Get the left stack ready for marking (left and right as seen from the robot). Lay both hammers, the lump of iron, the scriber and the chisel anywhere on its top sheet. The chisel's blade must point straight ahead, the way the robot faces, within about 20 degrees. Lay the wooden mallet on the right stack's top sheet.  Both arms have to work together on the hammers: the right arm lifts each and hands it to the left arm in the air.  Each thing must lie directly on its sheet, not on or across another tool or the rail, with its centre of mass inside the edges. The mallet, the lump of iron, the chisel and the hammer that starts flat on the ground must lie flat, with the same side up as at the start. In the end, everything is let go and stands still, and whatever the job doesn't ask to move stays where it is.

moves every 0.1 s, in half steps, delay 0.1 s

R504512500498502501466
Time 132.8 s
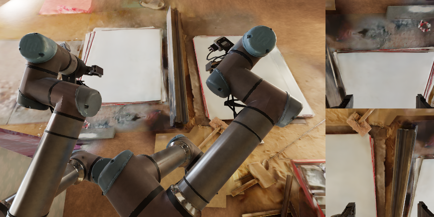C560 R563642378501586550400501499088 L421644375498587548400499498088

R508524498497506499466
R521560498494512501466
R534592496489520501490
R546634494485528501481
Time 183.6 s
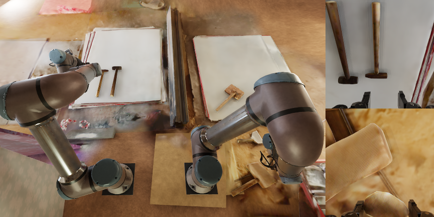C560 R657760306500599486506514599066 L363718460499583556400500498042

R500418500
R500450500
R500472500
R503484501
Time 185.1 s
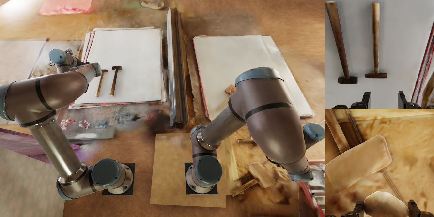C560 R656746308500599486505514599066 L362718460499583556400500498042

R397468610501468502490
R372462632503460501490
R353458646503454501490
R341458654503452501490
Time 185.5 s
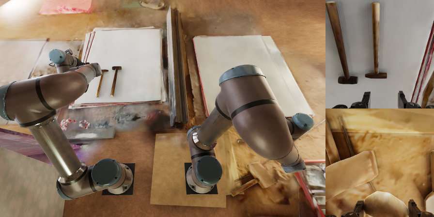C560 R646743319502599486494514599066 L362718460499583556400500498042

R332458655503450501490
R328460655503450501490
R323462650503450501490
R320464648503448501490
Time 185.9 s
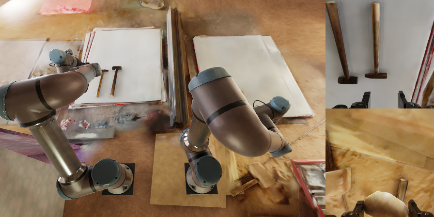C560 R624737340505599488471512595066 L362718460499583556400500498042

R315468643503448501490
R312470641503448501490
R310472637501448502490
R308472634501448502490
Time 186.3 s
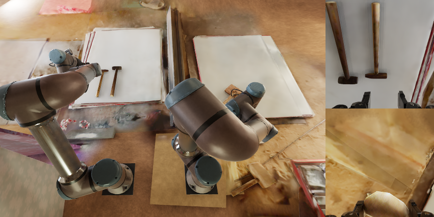C560 R603733358507599491451511586066 L362718460499583556400500498042

R304474631501448502490
R302476627503448501490
R299480625501448502490
R297484621501448502490
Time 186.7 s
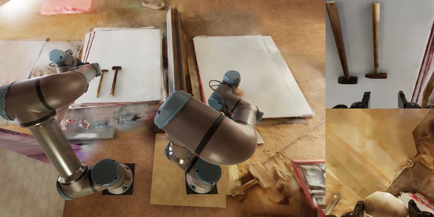C560 R583730372508599493435511576066 L362718460499583556400500498042

R295486618501448502490
R293488614501448502490
R291490609502446504490
R287492606502446504490
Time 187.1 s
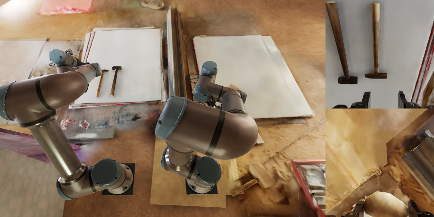C560 R558728387509599495420510560066 L362718460499583556400500498042

R285494603502446504490
R284496601501448502490
R284500596501448502490
R283502595501448502490
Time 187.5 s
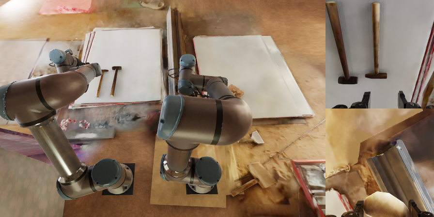C560 R533727400509600498409509540066 L362718460499583556400500498042

R282508593501448502490
R282512593499448503490
R281520591499448503490
R281526591499448503490
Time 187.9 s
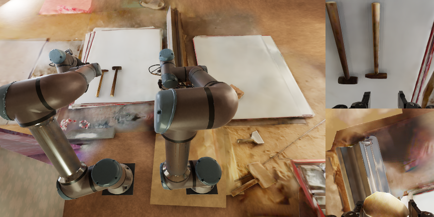C560 R507728412508600501402508520066 L362718460499583556400500498042

R283536590499448503490
R285544589499448503490
R291560588499448503490
R295572586499450503490
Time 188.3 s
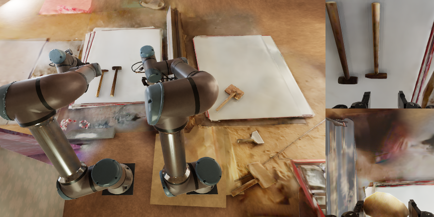C560 R478732425506600502400506496066 L362718460499583556400500498042

R309590579499454503490
R320604575499456503490
R344622565499462503490
R365636557500466500490
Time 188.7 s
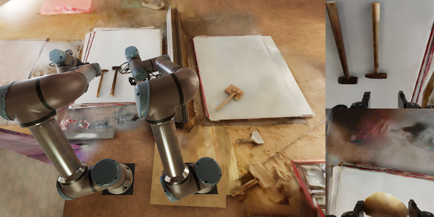C560 R456743435505600503403505477066 L362718460499583556400500498042

R394650544500474500490
R418660533500480500490
R446644521500486500490
R466626513500492500490
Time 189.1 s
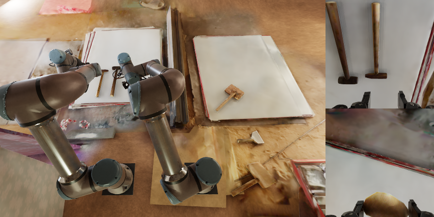C560 R444758440504600504406505468066 L362718460499583556400500498042

R481598507
R490574503
R496550502
R498532501
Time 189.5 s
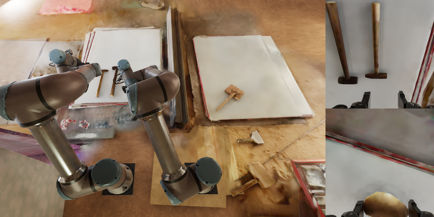C560 R441771441504600504406505465066 L362718460499583556400500498042

R500518500500498500522
R500510500500498500522
R500504500500498500522
R502502499500500500522
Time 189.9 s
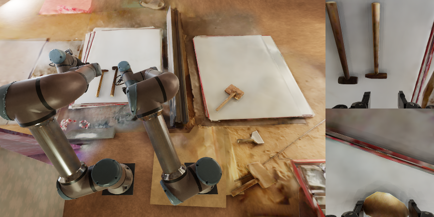C560 R441773441504600504407505465069 L362718460499583556400500498042

R501502497498500501516
hold
hold
hold
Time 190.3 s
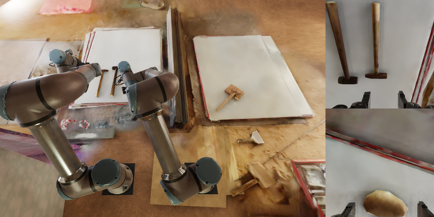C560 R441774441504600504407505465088 L362718460499583556400500498042

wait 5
R501484502
R501470502
R507430496
R512390494502504499500
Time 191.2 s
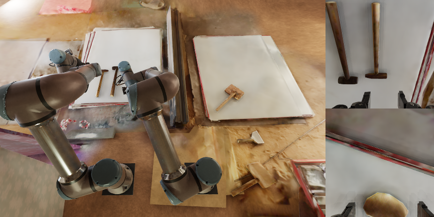C560 R441772441504600503407504465088 L362718460499583556400500498042

R535364480502508499500
R553350468502512499500
R582352449500520500460
R602358436499524498460
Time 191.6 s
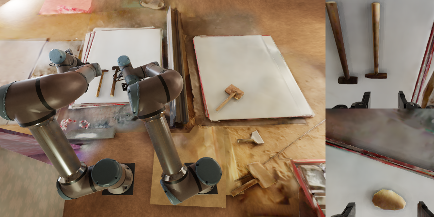C560 R445757438504600503405505468088 L362718460499583556400500498042

R628372418497530499460
R649384405497534499490
R667402393497538499460
R681416384497542499463
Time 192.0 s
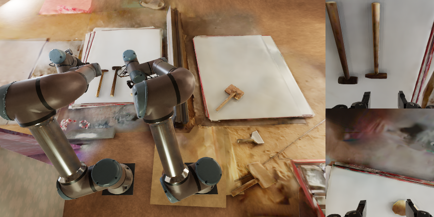C560 R459743430505600501403505478053 L362718460499583556400500498042

R687434378497544499475
R691446374498546501475
R693458373498546501488
R695466372498546501500
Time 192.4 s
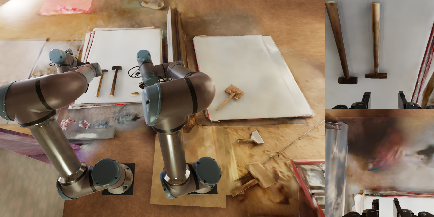C560 R481735415505600499400505496023 L362718460499583556400500498042

R697474371497546499500
R696482369497546499500
R696488369497546499500
R696492369498546501500
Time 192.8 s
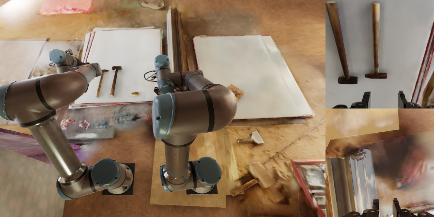C560 R508731398505600496402505518022 L362718460499583556400500498042

R696496369498546501500
R696498369498546501500
R694500366498546501500
R691500365498546501500
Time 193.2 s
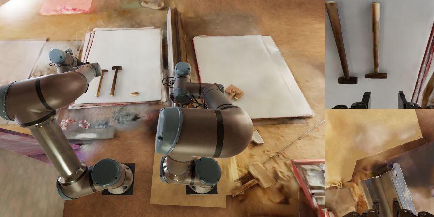C560 R530731384504600494406505534022 L362718460499583556400500498042

R689502361496546502500
R688502359496548502500
R687502356496548502500
R685502352496548502500
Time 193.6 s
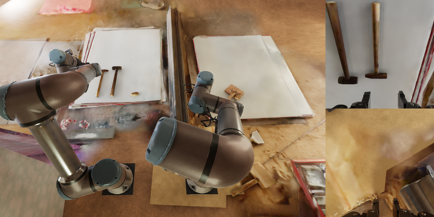C560 R553731368501600492414505552022 L362718460499583556400500498042

R680502348498546501500
R676502343498546501500
R670502337498546501500
R666502333496546502500
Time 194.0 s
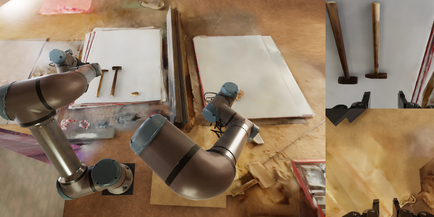C560 R575731350499600491426505567022 L362718460499583556400500498042

R656500322496546502500
R645500314496546502500
R619500308496544502500
R594500303498540501500
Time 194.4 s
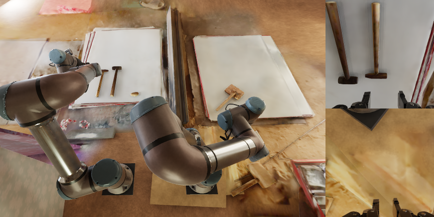C560 R597731327496599490443506582022 L362718460499583556400500498042

R568516296498538501500
R550530287499536503500
R534566304499532503500
R527596322498528501500
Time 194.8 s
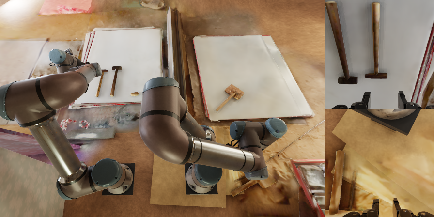C560 R606734302493599491456505590022 L362718460499583556400500498042

R517628363498522501500
R510650398498516501500
R503634436498510501500
R499614464
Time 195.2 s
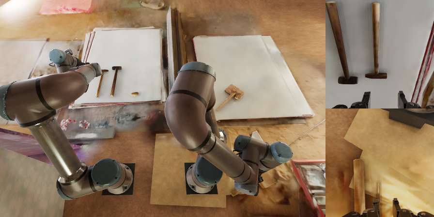C560 R608747287492599491464506593022 L362718460499583556400500498042

R497576481
R498544492
R500522496
R501510497
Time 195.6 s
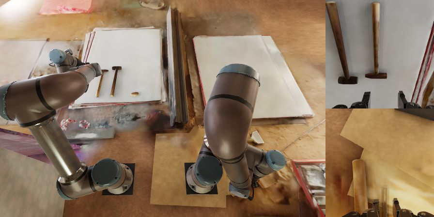C560 R608758284491599491466506594022 L362718460499583556400500498042

R501504497
hold
hold
hold
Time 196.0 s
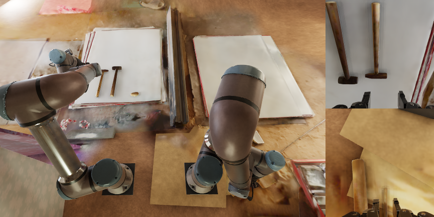C560 R608759284492599491466506594022 L362718460499583556400500498042

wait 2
R500514500
R500530500501500497500
R498548501
R498562501
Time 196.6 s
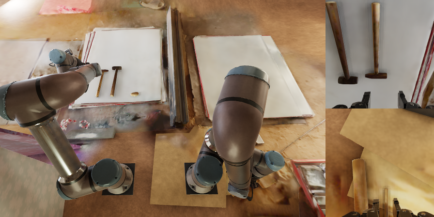C560 R608760284492599490466506594022 L362718460499583556400500498042

R499562503
R499556503
R499542503502502499492
R499528503502502499492
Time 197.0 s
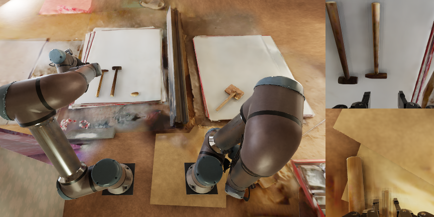C560 R608767284493599491466506594022 L362718460499583556400500498042

R499516503502502499486
R499508503500500500486
R501504502500500500488
R501502502500500500488
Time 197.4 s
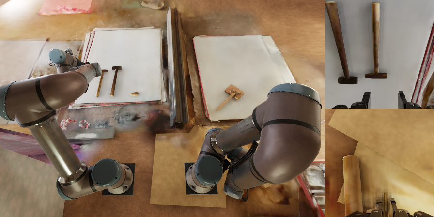C560 R608770284493599491466506594011 L362718460499583556400500498042

R501502502500500500492
R501500502500500500492
R500486500500500500493
R500470500500500500493
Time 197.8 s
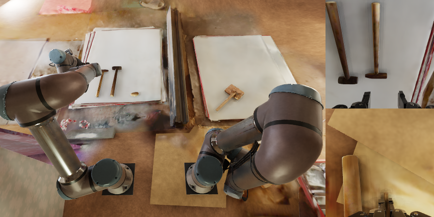C560 R608770284493599491466506594007 L362718460499583556400500498042

R504428498500500500493
R506390499
R515358499
R521336501
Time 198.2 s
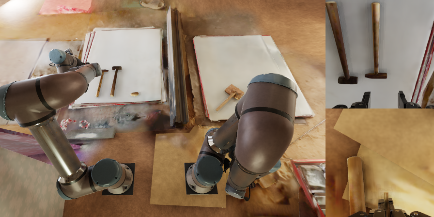C560 R608763284493599491466506594007 L362718460499583556400500498042

R519354502
R517376502
R511416503
R506448503
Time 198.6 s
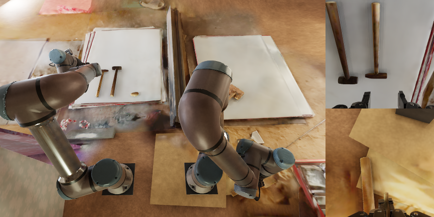C560 R611746284493599491466506594007 L362718460499583556400500498042

R504470503
R501484502
R500492500
R500496500
